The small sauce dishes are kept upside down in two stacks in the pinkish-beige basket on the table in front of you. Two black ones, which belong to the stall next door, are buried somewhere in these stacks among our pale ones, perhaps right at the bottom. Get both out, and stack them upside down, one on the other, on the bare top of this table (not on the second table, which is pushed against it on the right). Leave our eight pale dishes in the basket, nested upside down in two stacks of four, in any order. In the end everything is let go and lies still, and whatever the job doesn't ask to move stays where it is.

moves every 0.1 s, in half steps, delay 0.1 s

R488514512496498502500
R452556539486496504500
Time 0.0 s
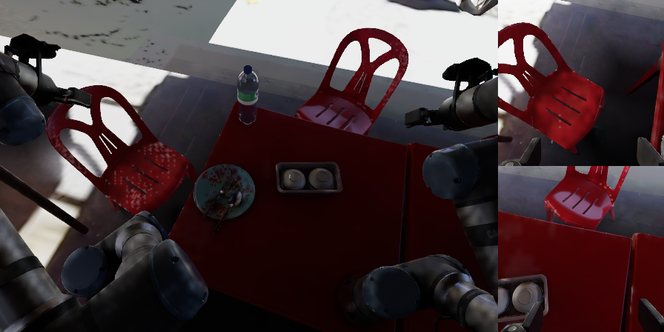C558 R613641366505588547600499491087 L388639380502588548600500496087

R401618573472492506500
R345688598456488509500
R364666583461490506500
R333712577452488506500
R374660550464492503500
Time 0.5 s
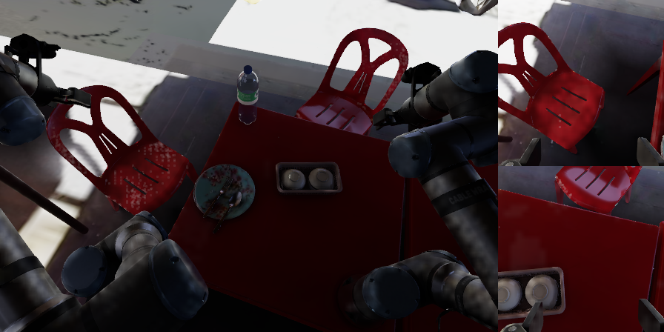C558 R597661377500595532600501496087 L388639380502588548600500496087

R350700537455490503500
R340722519452490500500
R371682510460492498500
R378682496461494496500
R405644488468496497500
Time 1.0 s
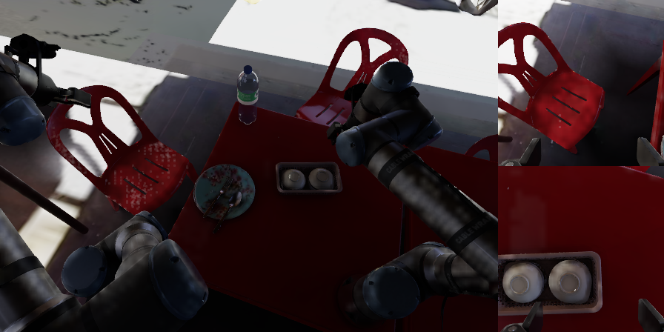C558 R577687382499599512600501500087 L388639380502588548600500496087

R433602488477496497500
R458566490486498498500
R477536493493498499500
R488518497
R495510498
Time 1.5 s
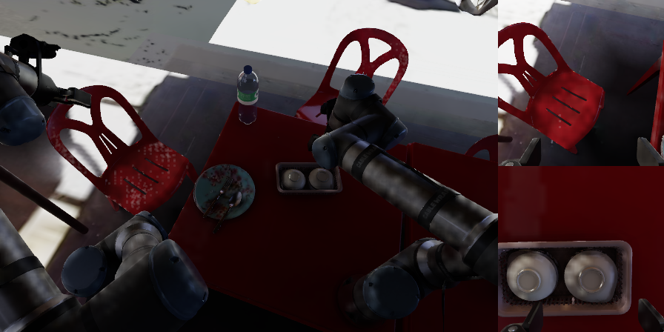C558 R567702381500600500600500502087 L388639380502588548600500496087

R497504499
hold
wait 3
R502528499
R510588493
R521644484
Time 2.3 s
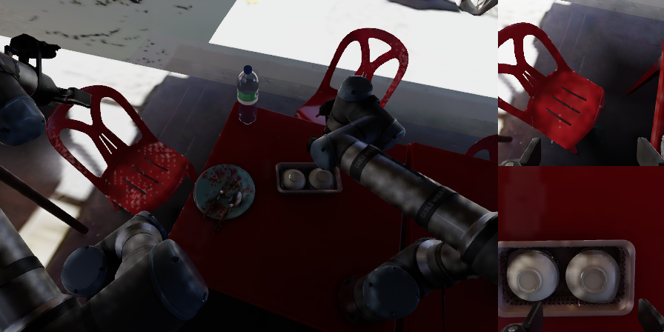C558 R567704381500600500600500502087 L388639380502588548600500496087

R525656478
R523624479
R517582484
R511544491
R506522495
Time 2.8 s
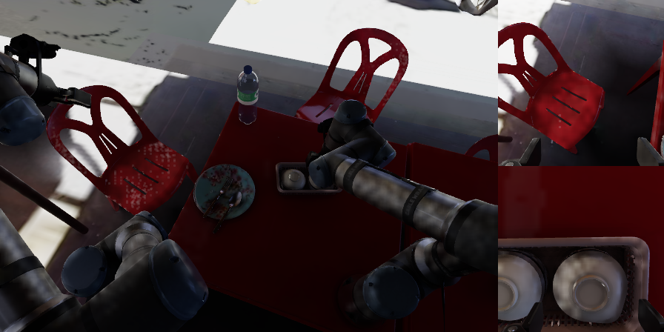C558 R570723378500600500600500502087 L388639380502588548600500496087

R504510498
R502504499
hold
hold
hold
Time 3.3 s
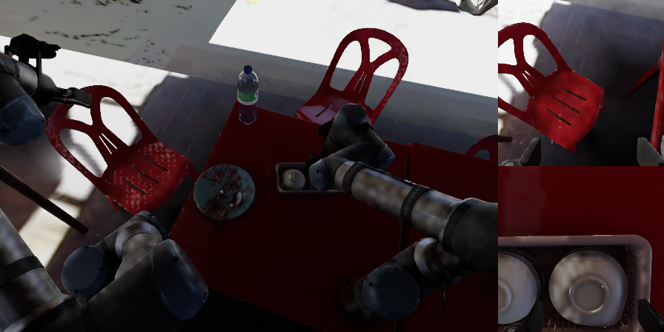C558 R570724378500600500600500502087 L388639380502588548600500496087

hold
R500508500500500500466
R500518500500500500466
R500526500500500500466
R502530499
R502528499500500500475
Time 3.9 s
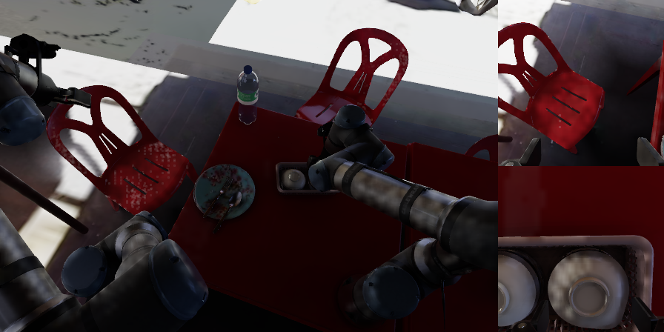C558 R570726378500600500600500502063 L388639380502588548600500496087

R502524499500500500491
R500520500
R500514500
R500510500
R500504500500500500474
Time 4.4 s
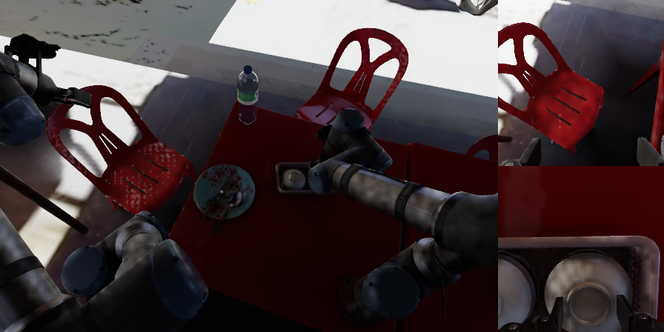C558 R570729378500600500600500502053 L388639380502588548600500496087

R500502500500500500474
R500500500500500500474
hold
R500488500500500500484
R499476498500500500486
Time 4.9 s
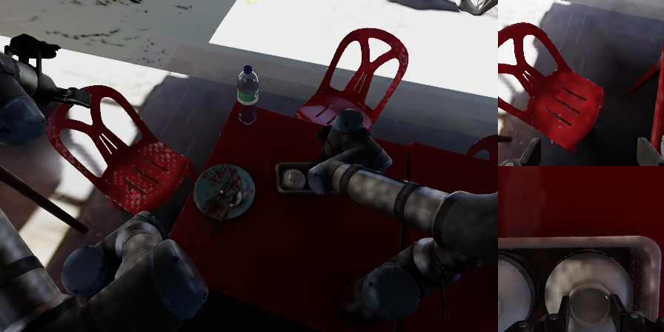C558 R570729378500600500600500502042 L388639380502588548600500496087

R499464498500500500486
R498454501500500500486
R498456501
R499466503
R499476503
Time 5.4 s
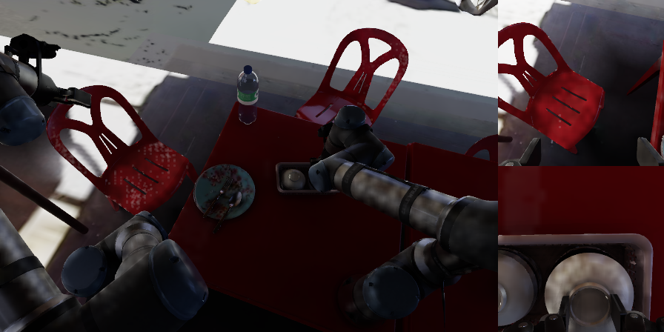C558 R571725377500600500600500502042 L388639380502588548600500496087

R497484503
R499490503
R498492501
R498496501
hold
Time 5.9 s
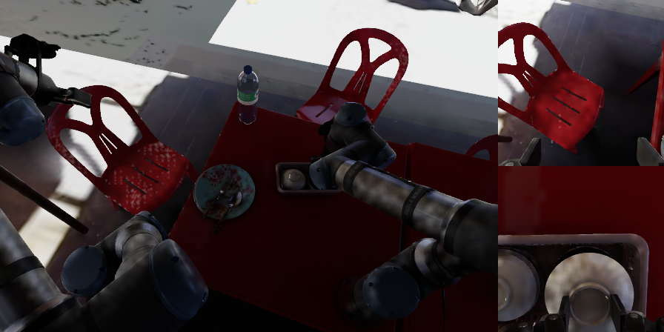C558 R571723378500600500600500502042 L388639380502588548600500496087

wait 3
R489498520
R463492569
R430490632
R404496686
R394504708
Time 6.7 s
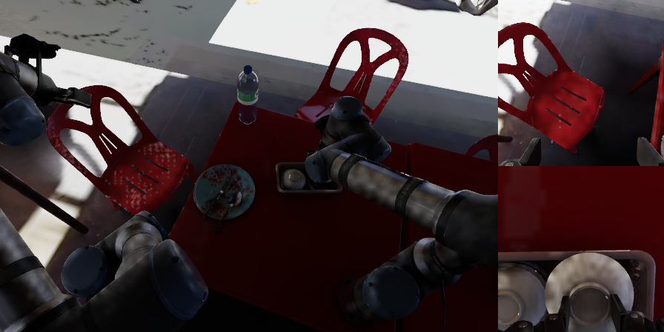C558 R565721388500600500600500502042 L388639380502588548600500496087

R408512686
R436514632
R462512581
R482510543
R494506520
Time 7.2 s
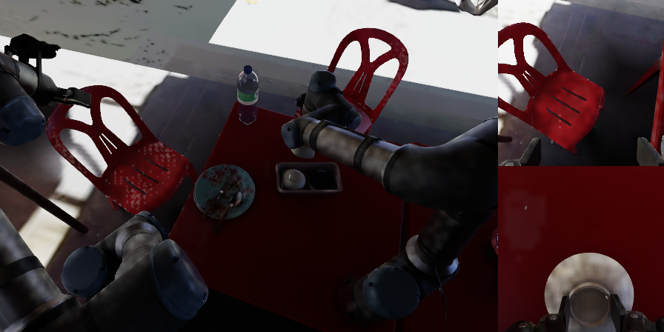C558 R554722410500600500600500502042 L388639380502588548600500496087

R498506510
R502504504
R503504501
hold
hold
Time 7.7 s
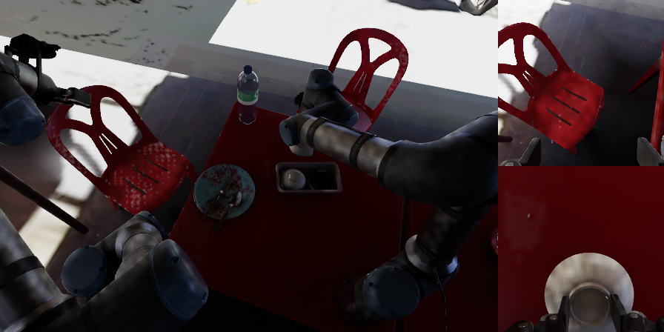C558 R553723411500600500600500502042 L388639380502588548600500496087

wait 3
R499512498
R499524498
R499534498
R498544501
R498540501
R498542501
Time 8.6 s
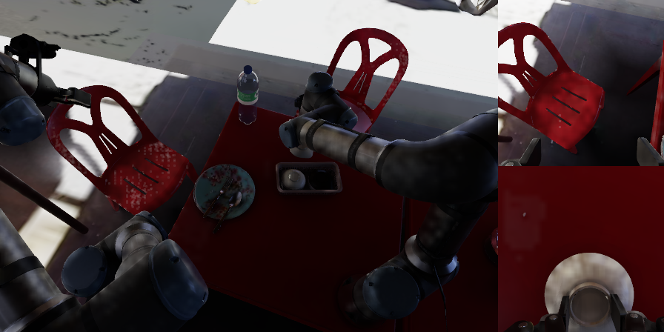C558 R554726411500600500600500502042 L388639380502588548600500496087

R498544501
R499546498
R499548498
R499542498
R498536501
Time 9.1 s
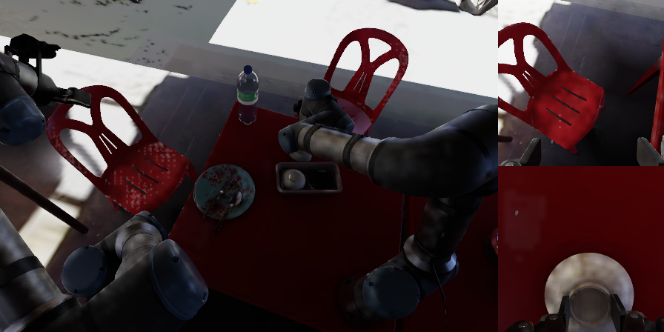C558 R554733411500600500600500502042 L388639380502588548600500496087

R498530501
R498522501
R498516501
R500510500500500500514
R500504500500500500512
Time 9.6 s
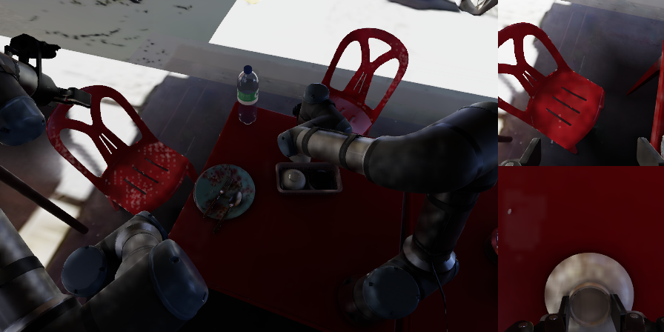C558 R554737411500600500600500502042 L388639380502588548600500496087

R499490498500500500512
R497476499500500500512
R497464499500500500511
R498452501
R497448503
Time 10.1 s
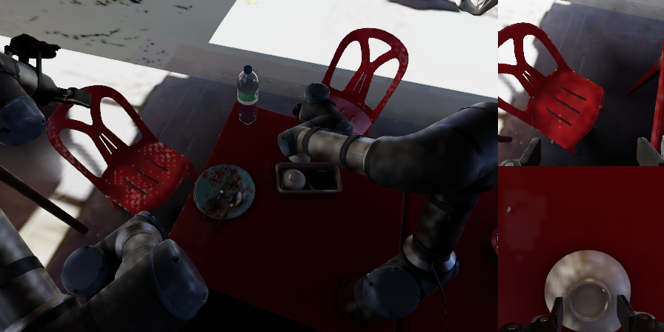C558 R554735410501600499600500502054 L388639380502588548600500496087

R497446503
R497452503
R498464501
R498476501
R498484501
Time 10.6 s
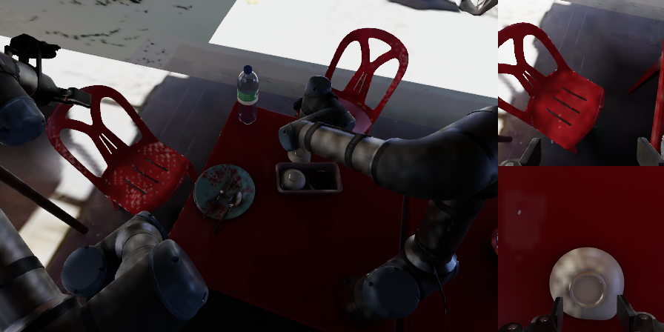C558 R554729410501600499600500502054 L388639380502588548600500496087

R498490501
R497492503
R497494503
R499496503
hold
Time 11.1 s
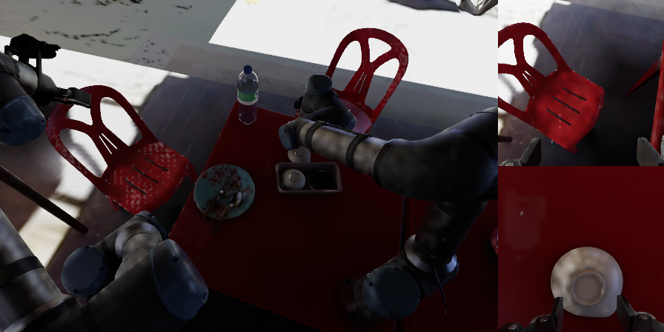C558 R554728411500600500600500502054 L388639380502588548600500496087

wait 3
R509498481
R533490432
R566486369
R594486313
R607494290
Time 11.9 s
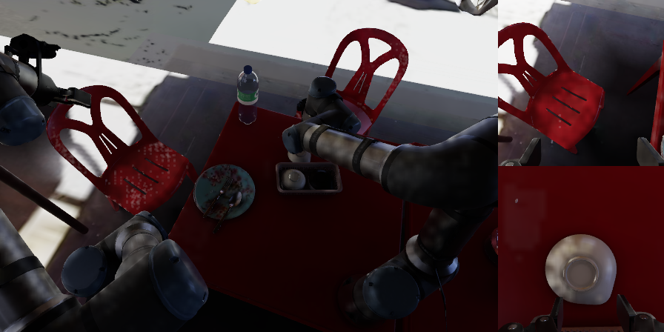C558 R558726401500600500600500502054 L388639380502588548600500496087

R597502311
R570506363
R545508414
R524506452
R512504477
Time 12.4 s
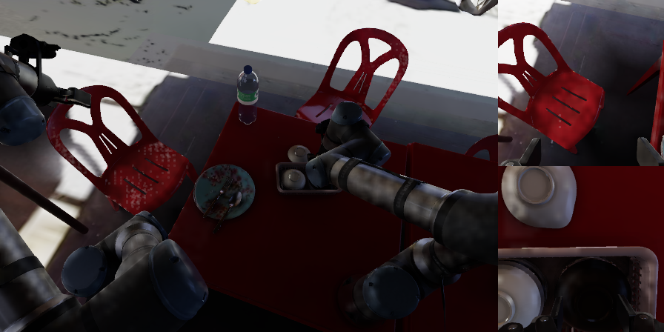C558 R570725379500600500600500502054 L388639380502588548600500496087

R506504489
R502502495
R501502497
hold
hold
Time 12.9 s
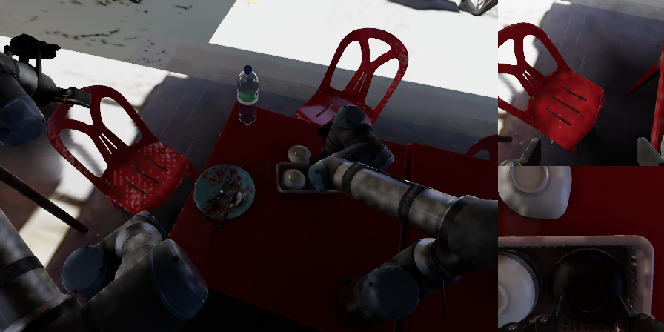C558 R570726378500600500600500502054 L388639380502588548600500496087

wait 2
R500512500
R501522502
R500532500
R500536500
R500532500
R500526500
R502518499
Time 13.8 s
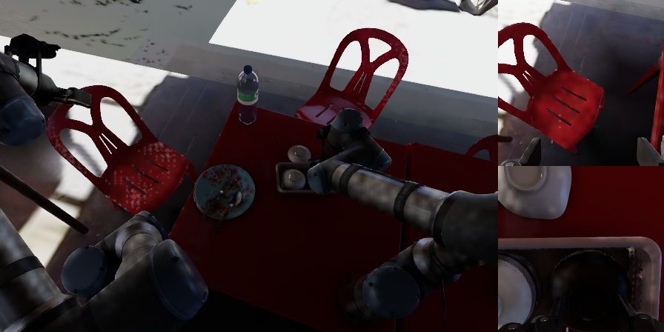C558 R570730378500600500600500502054 L388639380502588548600500496087

R502512499
R502506499500500500474
R502502499500500500474
R502502499500500500474
hold
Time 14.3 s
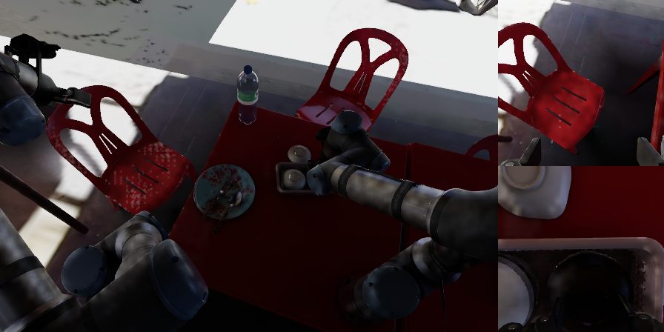C558 R570731378500600500600500502044 L388639380502588548600500496087

R500488500500500500483
R500476500500500500486
R500464500500500500486
R499454503500500500486
R499448503
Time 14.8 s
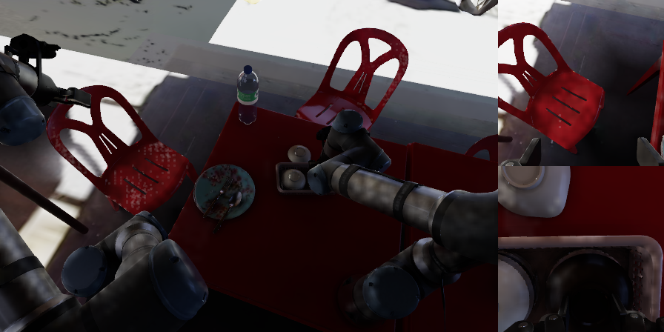C558 R571729378500600500600500502042 L388639380502588548600500496087

R499450503
R498460501
R498472501
R498482501
R499490503
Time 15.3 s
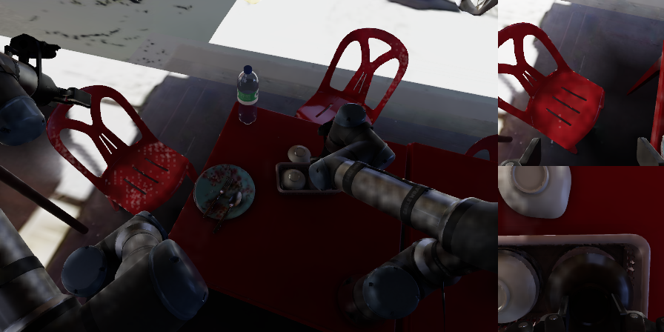C558 R571724378500600499600500502042 L388639380502588548600500496087

R499492503
R499494503
hold
hold
hold
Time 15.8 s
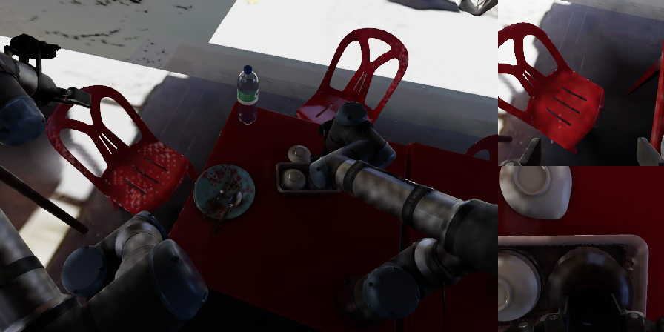C558 R570723378500600500600500502042 L388639380502588548600500496087

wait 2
R484500485
R451498450
R410496398
R382498345
R373500311
R389506307
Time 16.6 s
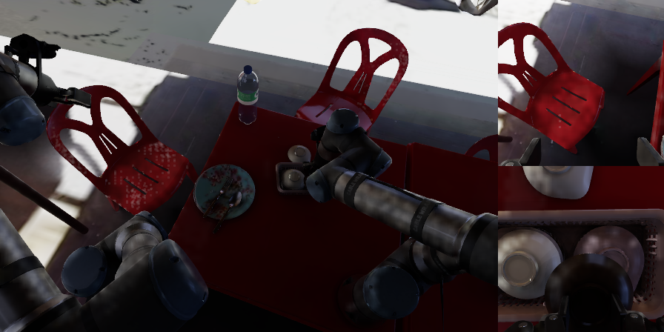C558 R559722365500600500600500502042 L388639380502588548600500496087

R418510337
R448510385
R472508429
R487506462
R495504480
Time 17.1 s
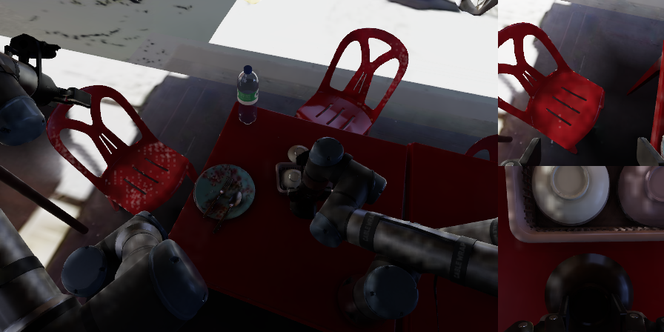C558 R549722346500600500600500502042 L388639380502588548600500496087

R500504489
R500502496
hold
hold
hold
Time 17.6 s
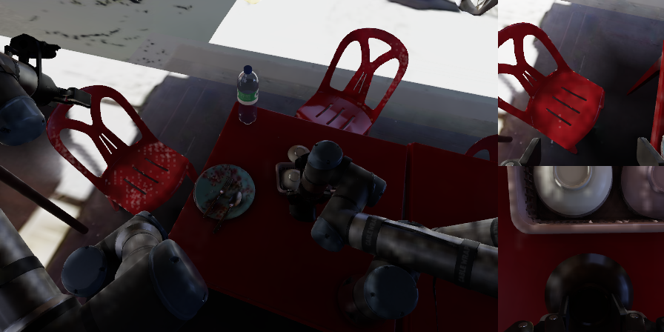C558 R548723345500600500600500502042 L388639380502588548600500496087

hold
R500512500
R500524500
R500536500
R501544502
R501540502
R501542502
R500542500
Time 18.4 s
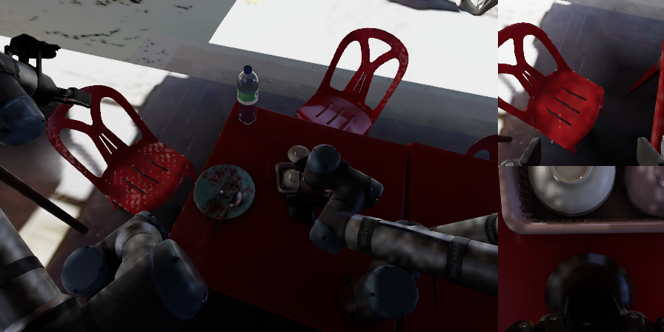C558 R549728345500600500600500502042 L388639380502588548600500496087

R500546500
R500546500
R500542500
R498534501
R498528501
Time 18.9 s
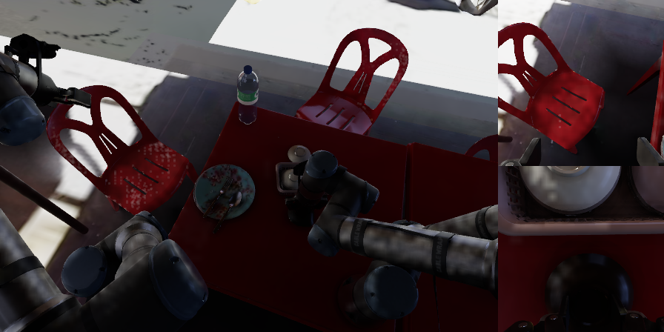C558 R549735345500600500600500502042 L388639380502588548600500496087

R498520501
R498516501
R500508500500500500514
R500504500500500500512
R500488500500500500512
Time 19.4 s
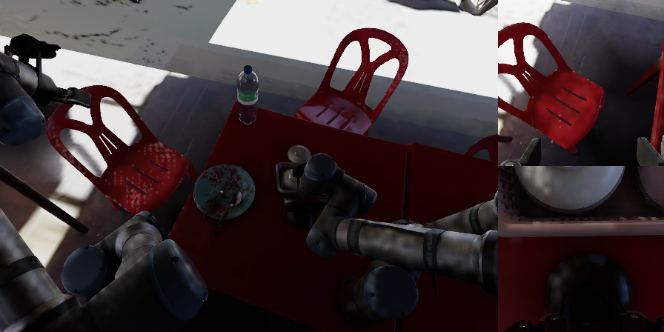C558 R549737345500600500600500502042 L388639380502588548600500496087

R500476500500500500512
R500464500500500500511
R497454503
R497450503
R497448503
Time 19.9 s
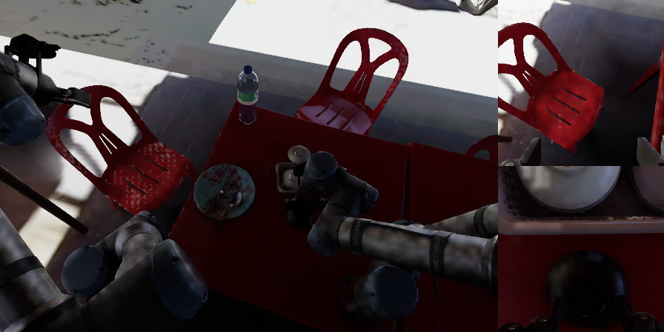C558 R549733345501600500600499502054 L388639380502588548600500496087

R497454503
R498466501
R498476501
R498486501
R498492501
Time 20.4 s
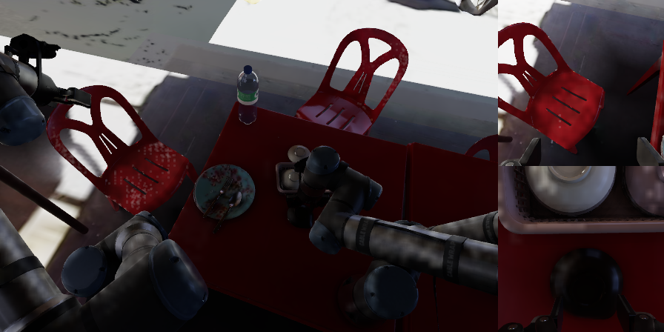C558 R549728345501600500600499502054 L388639380502588548600500496087

R499494503
R499496503
R499496503
hold
hold
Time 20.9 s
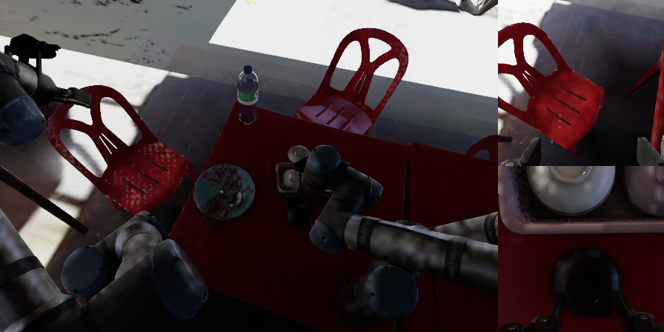C558 R549727345500600500600500502054 L388639380502588548600500496087

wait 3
R494496516
R481486561
R469478621
R464476678
R471482708
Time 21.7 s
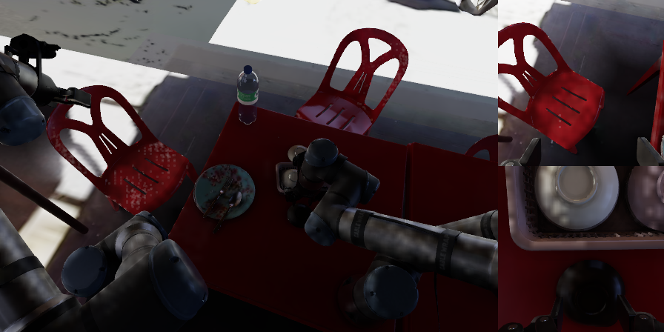C558 R546725354500600500600500502054 L388639380502588548600500496087

R482492690
R493498639
R498502589
R502504548
R502504523
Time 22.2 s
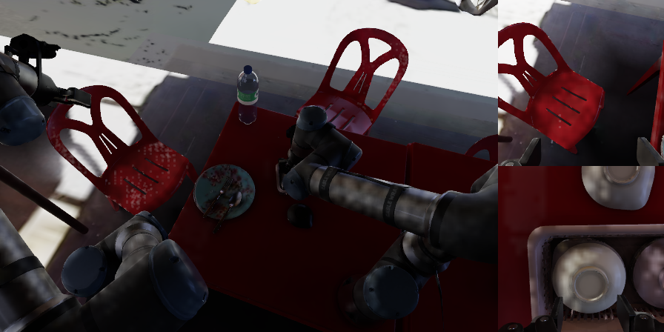C558 R544724376500600500600500502054 L388639380502588548600500496087

R500502511
R500502504
hold
hold
hold
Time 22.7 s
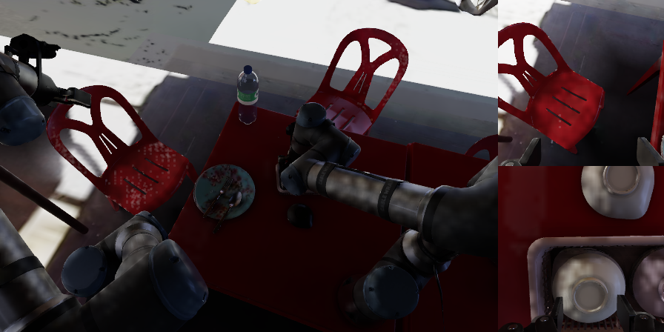C558 R544724378500600500600500502054 L388639380502588548600500496087

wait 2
R501510497
R501518497
R501524497
R503528497
R504528498
R502524499
R502520499
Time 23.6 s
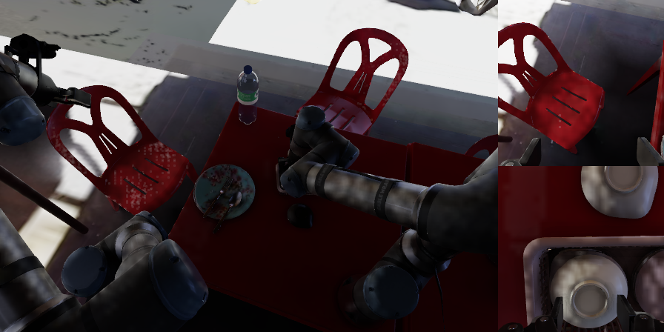C558 R544727378500600500600500502054 L388639380502588548600500496087

R502518499
R502512499
R502508499
R502504499500500500474
R502502499500500500474
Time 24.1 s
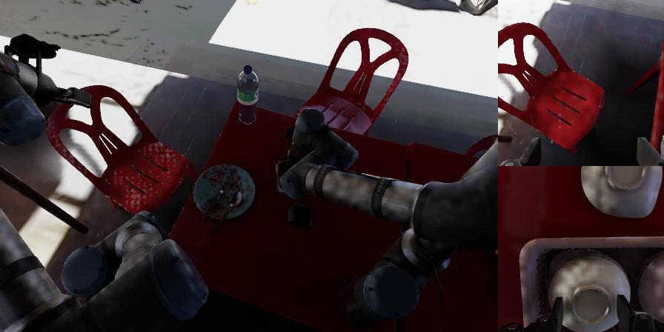C558 R544729378500600500600500502054 L388639380502588548600500496087

R502502499500500500474
hold
R502488499500500500483
R500476500500500500490
R500464500500500500490
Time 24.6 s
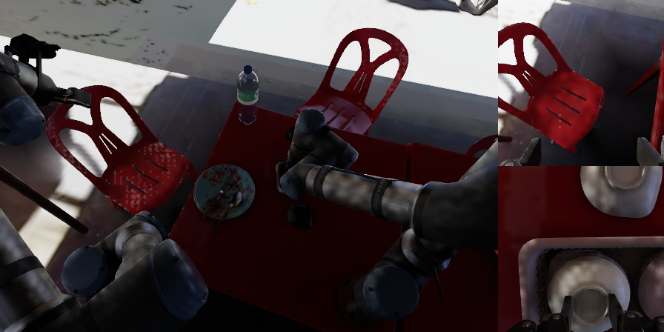C558 R544729377501600500600499502038 L388639380502588548600500496087

R498458501501500502490
R498464501
R498474501
R498484501
R496490502
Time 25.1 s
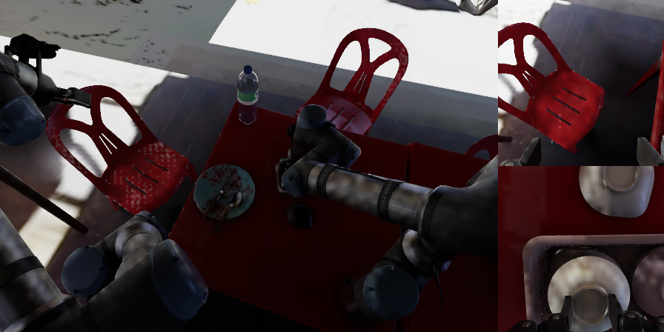C558 R544725377500600500600500502038 L388639380502588548600500496087

R496492502
R496494502
R498496501
hold
hold
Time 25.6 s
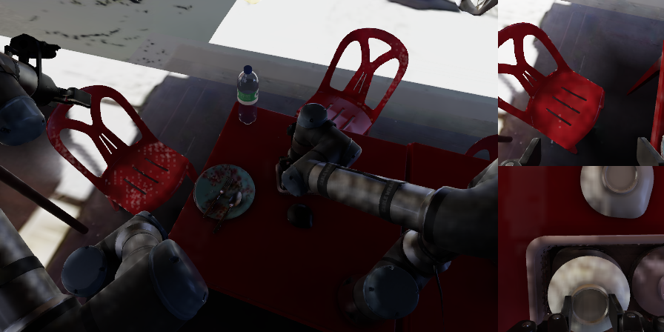C558 R544724377500600500600500502038 L388639380502588548600500496087

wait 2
R509498500
R517494499
R529492500
R538494501
R546496499
R548498498
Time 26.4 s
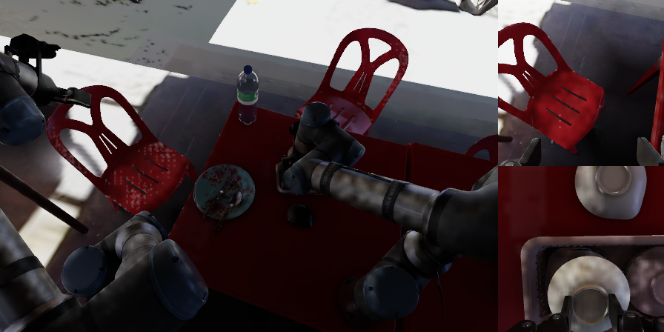C558 R547723378500600500600500502038 L388639380502588548600500496087

R550500499
R552500499
R543500498
R545500497
R545500497
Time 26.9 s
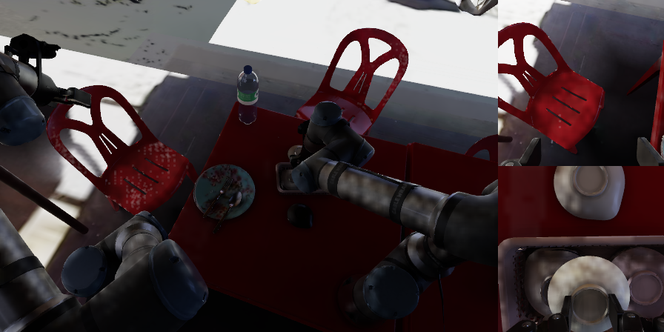C558 R554722378500600500600500502038 L388639380502588548600500496087

R548500498
R549500498
R550500499
R552500499
R543502498
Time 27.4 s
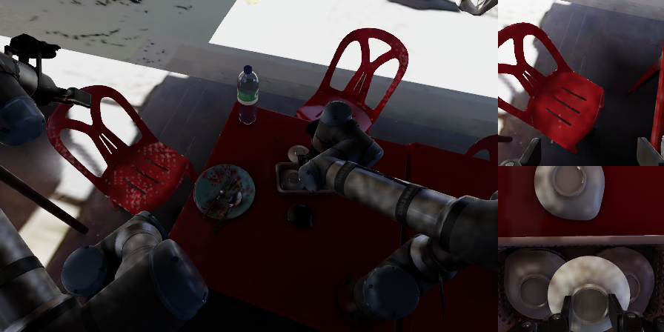C558 R561722378500600500600500502038 L388639380502588548600500496087

R541504499
R540506497
R539514498
R537518499
R530526499
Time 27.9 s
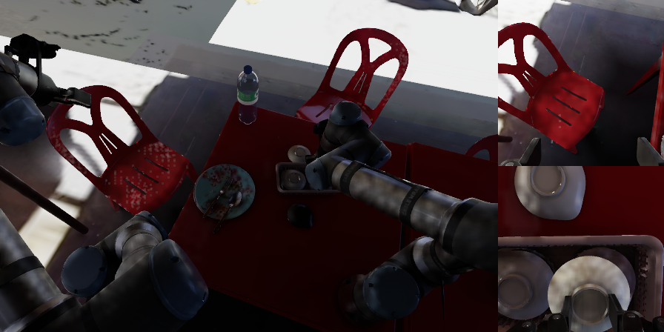C558 R567723378500600500600500502038 L388639380502588548600500496087

R526530499
R517528499
R512528497
R507528497
R504530498
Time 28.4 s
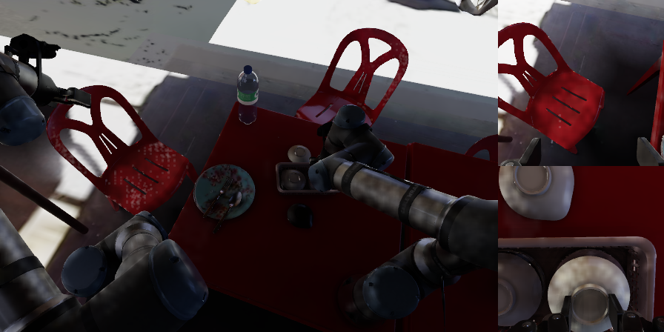C558 R570726378499600500600500502038 L388639380502588548600500496087

R504528498
R502526499
R502524499
R501520497
R501518497
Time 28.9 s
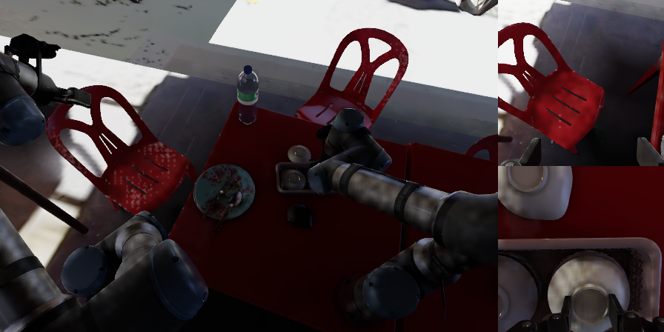C558 R570730378499600500600500502038 L388639380502588548600500496087

R501512497499500498516
R501506497499500498516
R501492497499500498516
R501478497499500498516
R501466497500500500513
